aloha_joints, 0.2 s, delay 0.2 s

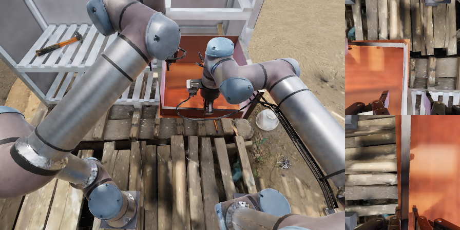R joints 105 -104 103 -89 -90 106, 342 -79 460, 0 0 -100, 100 0 0, 20. L joints 45 -96 73 -72 -85 -44, 421 111 630, 14 0 -99, 0 100 0, 58. Camera -109 36 1076, 57 4 -82, 3 -100 -3
[0.783, -1.682, 1.273, -1.252, -1.476, -0.773, 0.67, 1.832, -1.810, 1.792, -1.555, -1.563, 1.843, 0.22]

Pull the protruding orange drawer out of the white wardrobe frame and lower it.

[0.782, -1.730, 1.474, -1.406, -1.475, -0.774, 0.45, 1.832, -1.809, 1.791, -1.556, -1.563, 1.843, 0.00]
